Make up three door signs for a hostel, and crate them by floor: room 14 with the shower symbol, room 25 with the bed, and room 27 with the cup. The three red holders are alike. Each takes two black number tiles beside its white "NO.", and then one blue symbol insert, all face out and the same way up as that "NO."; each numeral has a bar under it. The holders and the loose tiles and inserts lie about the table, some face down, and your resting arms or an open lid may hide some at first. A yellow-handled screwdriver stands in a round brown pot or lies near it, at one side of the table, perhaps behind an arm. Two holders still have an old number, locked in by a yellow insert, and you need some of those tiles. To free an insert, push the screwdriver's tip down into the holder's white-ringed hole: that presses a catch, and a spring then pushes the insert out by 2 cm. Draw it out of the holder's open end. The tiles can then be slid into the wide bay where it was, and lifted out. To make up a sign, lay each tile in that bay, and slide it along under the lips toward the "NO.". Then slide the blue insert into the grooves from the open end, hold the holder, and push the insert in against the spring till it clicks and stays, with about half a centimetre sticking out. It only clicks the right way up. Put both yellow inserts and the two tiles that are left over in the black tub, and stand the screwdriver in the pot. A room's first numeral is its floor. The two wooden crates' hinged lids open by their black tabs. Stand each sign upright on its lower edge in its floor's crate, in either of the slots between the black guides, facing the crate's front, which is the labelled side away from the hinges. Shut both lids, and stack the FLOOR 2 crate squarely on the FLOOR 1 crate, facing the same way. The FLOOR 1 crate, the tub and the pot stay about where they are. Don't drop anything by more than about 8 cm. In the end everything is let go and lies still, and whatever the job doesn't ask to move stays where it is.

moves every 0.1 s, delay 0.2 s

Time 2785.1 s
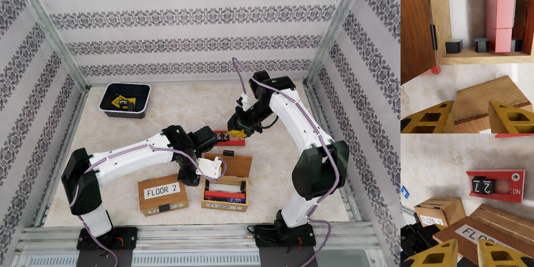C556 R522672359442581494581558494014 L489692330514599500486502401025

R496501504510498501500 L461491503498506498500
R497503500508498501500 L454493504497506499500
R497500501508498501500 L463492504497505499500
R496494503509498501500 L463492502497506499500
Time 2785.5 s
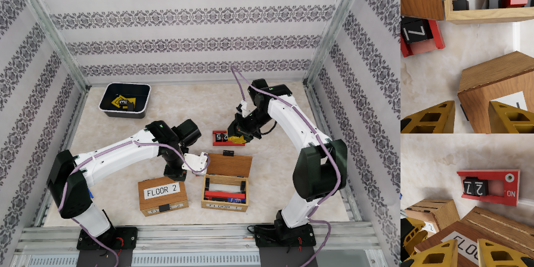C556 R522679358443582493582557493014 L479691334514599501486503401025

R495489505510498501500 L460494499496506499500
R496487505510498501500 L452494499496506499500
R496488504510498501500 L461493497496505499500
R496488504509498501500 L462493496496507500500
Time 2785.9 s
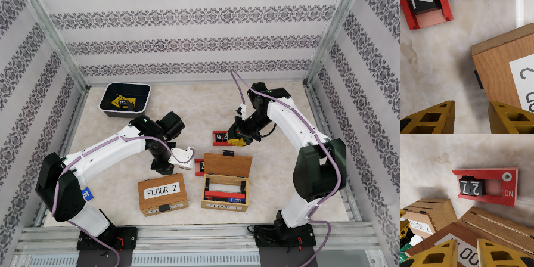C556 R522681357443582492582557493014 L466691340515599502486504401025

R496488504509498501500 L461494495495507500500
R497489503508499501500 L453495496494506500500
R498493503506499501500 L462495493494505500500
R499497496503500500500 L464494491495506499500
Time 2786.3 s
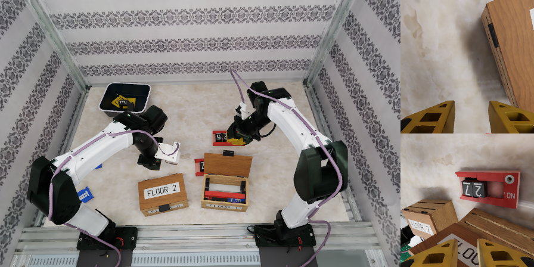C556 R522679358442582496582558497014 L455691345514599503485505401025

R499501489 L463495492495507498500
R498501482 L456495494494506498500
R499500487 L465494492495505499500
R498499484 L469494490494506498500
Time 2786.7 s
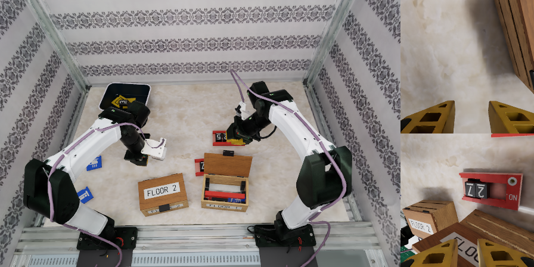C556 R521678356442582498582558500014 L445691349514599503485505401025

R498500480 L468494491494506498500
R497501473 L460495495494504498500
R498499481 L469494494494504498500
R498499482 L472494496494504498500
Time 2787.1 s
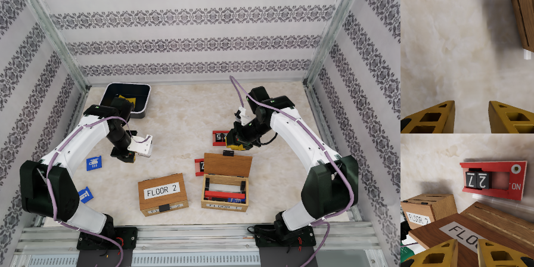C556 R520678350442582498582558502014 L433691352513599503485505401025

R498501478498502500500 L470493500495502497500
R497503472497502500500 L465492502495500497500
R497502465497502500500 L467493501495498497500
R496502462497503500500 L474493499495499496500
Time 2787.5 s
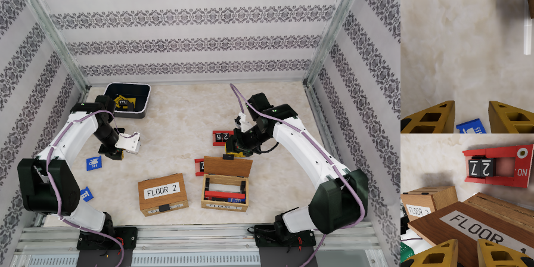C556 R520677342442581499581558502014 L422692355513599502487504401025

R496508459497503499500 L487492494495501496500
R496512459496504499500 L495492490495502496500
R496520464496504499500 L502492487495503496500
R496525468497505500500 L503492487495503496500
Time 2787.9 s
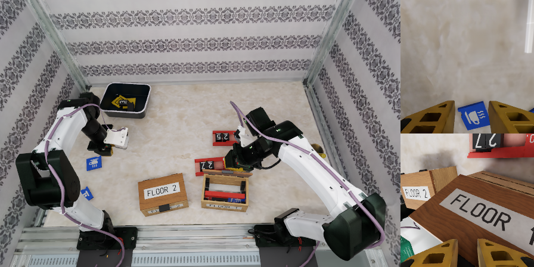C556 R518678327442581498581558505014 L412692359512599503491504400025

R496530476497506500500 L503492487495502496500
R496529483498506500500 L503492487495502496500
R495522494499506500500 L503493488495501496500
R495519500500506500500 L502496489496501497500
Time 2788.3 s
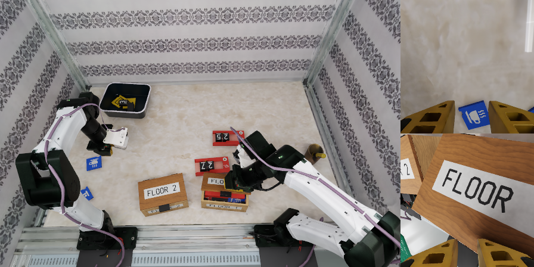C556 R518687314443582496582558504014 L413691358513599502489504401025

R495517503501505501500 L502498491496500498500
R496513504501504501500 L501499494
R496511504501504501500 L501499497
R496509505501503501500
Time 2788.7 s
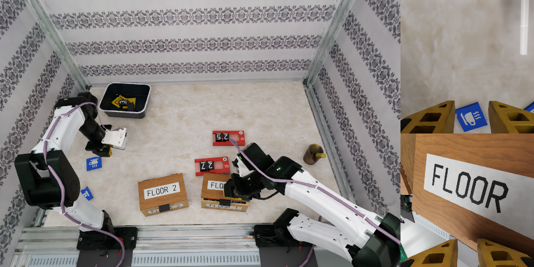C556 R518693312443582497582557501014 L413690356516599498489500401025

R497511504
R498509504
R497508504
R497508504
